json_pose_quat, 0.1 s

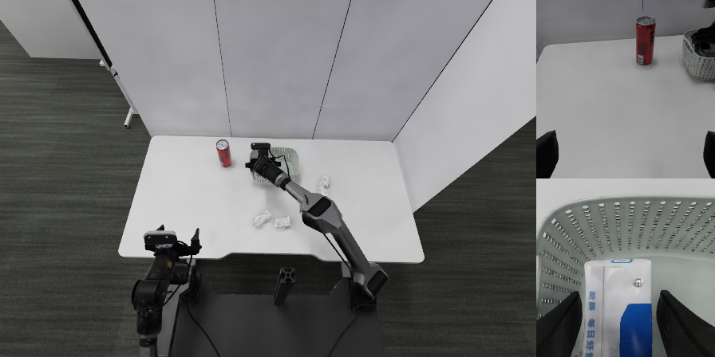R 485 63 86, 59 3 -81, 8 -100 2, 51. L 109 301 261, 88 -2 -48, -4 -100 -4, 100. Camera -167 36 1069, 51 0 -86, 4 -100 2
{"right": {"position": [0.485, 0.063, 0.086], "rotation": [0.002, -0.950, -0.040, -0.310], "gripper": 0.051}, "left": {"position": [0.109, 0.301, 0.261], "rotation": [0.007, -0.860, 0.030, -0.509], "gripper": 0.100}}

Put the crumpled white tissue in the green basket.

{"right": {"position": [0.485, 0.062, 0.088], "rotation": [0.002, -0.950, -0.039, -0.310], "gripper": 0.052}}
